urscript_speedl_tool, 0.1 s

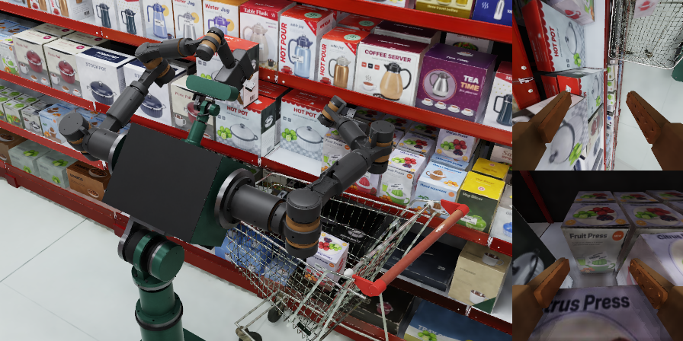R 365 1056 1845, 50 47 73, 82 0 -57, 55. L -37 880 1741, 30 89 33, -49 44 -75, 51. Base. Head 0 30. Camera 1237, 0 56 83, 100 0 0

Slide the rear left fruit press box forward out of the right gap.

speedl(in_tool([-0.030, -0.019, -0.056, 0.00, 0.00, 0.00]), a=5) # right
rq_move(63) # right
speedl(in_tool([0.000, 0.000, 0.000, 0.00, 0.00, 0.00]), a=5) # left
rq_move(79) # left
set_base([0.000, 0.000, 0.00])
set_head([0.00, 0.00])
